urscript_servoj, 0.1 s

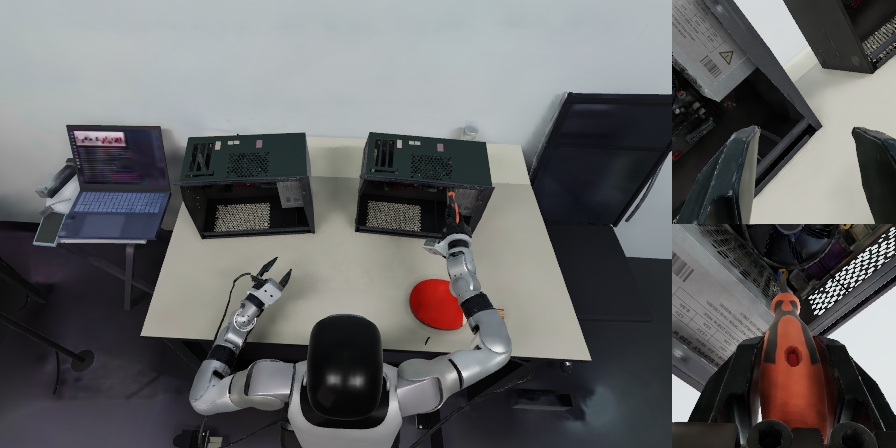R joints -57 -70 50 12 -52 17 8, 457 -264 239, 100 -2 -2, 3 72 69, 22. L joints -1 52 -10 -3 -14 -21 -6, 327 176 124, 88 -47 0, -39 -73 -57, 45. Camera -165 13 1047, 57 2 -82, 6 -100 1
servoj([-0.9927, -1.2258, 0.8747, 0.2112, -0.9081, 0.3026, 0.1435]) # right
rq_move(184) # right
servoj([-0.0173, 0.9159, -0.1710, -0.0583, -0.2496, -0.3715, -0.1131]) # left
rq_move(113) # left

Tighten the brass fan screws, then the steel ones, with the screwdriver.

servoj([-0.9950, -1.2259, 0.8725, 0.2277, -0.9015, 0.2921, 0.1339]) # right
rq_move(255) # right
rq_move(110) # left
